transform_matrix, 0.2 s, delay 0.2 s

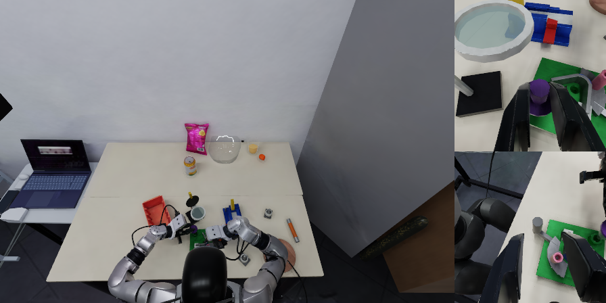R 197 18 157, -27 72 -64, 94 34 -2, 35. L 298 96 98, 34 -81 -49, -92 -39 1, 17. Camera -107 -39 1089, 65 -2 -76, -2 -100 2
right matrix: -0.199 0.941 -0.273 0.197 0.608 0.337 0.719 0.018 0.768 -0.023 -0.640 0.157; gripper: 0.035
left matrix: 0.200 -0.921 0.335 0.298 -0.447 -0.390 -0.805 0.096 0.872 0.011 -0.489 0.098; gripper: 0.017

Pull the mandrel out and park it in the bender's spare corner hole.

right matrix: -0.200 0.941 -0.274 0.197 0.609 0.338 0.718 0.019 0.768 -0.023 -0.640 0.157; gripper: 0.036
left matrix: 0.201 -0.924 0.325 0.298 -0.449 -0.382 -0.808 0.093 0.871 0.016 -0.491 0.084; gripper: 0.000
